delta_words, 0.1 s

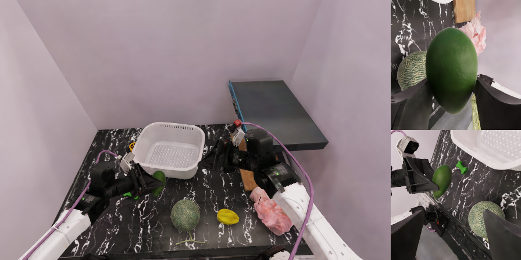R 27 532 344, -79 36 49, 57 72 39, 76. L -166 640 318, 75 41 52, 51 -86 -6, 49. Camera 856, -2 73 69, 100 3 0

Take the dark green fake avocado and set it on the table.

R right 38 down 18 near 28 tipaway 3 tipright 16 open 1 L left 23 down 30 near 20 tipnear 3 tipleft 15 close 42
